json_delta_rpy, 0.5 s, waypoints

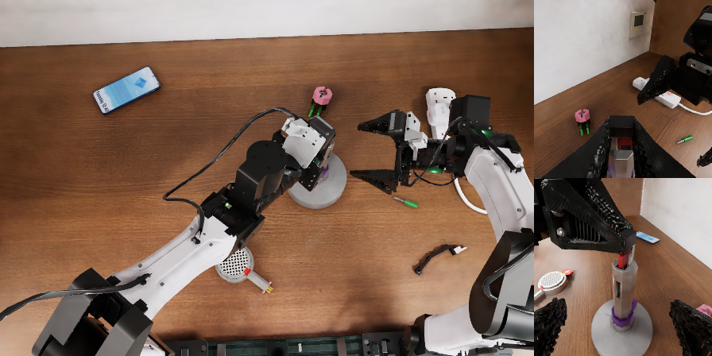R 345 -151 204, 25 93 -25, 97 -26 0, 88. L 362 -84 235, 66 -71 -24, -73 -68 -1, 21. Camera 33 24 906, 35 0 -94, -4 -100 -1

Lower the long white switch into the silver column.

{"right": {"position": {"x": 0.0, "y": 0.0, "z": -0.1}, "grip": 0.93}, "left": {"position": {"x": -1.5, "y": 0.6, "z": -8.4}, "rotation": {"roll": 1.0, "pitch": 0.9, "yaw": 0.0}, "grip": 0.08}}
